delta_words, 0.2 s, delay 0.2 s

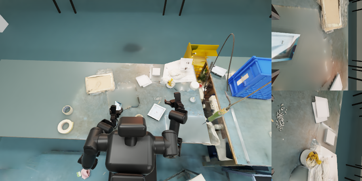R 321 1163 567, -18 59 79, 98 0 22, 107. L -193 1284 520, 5 53 85, 100 0 -6, 87. Camera 1335, 0 87 49, 100 0 0

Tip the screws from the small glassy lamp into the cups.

L right 4 down 17 away 10 tipaway 0 close 1
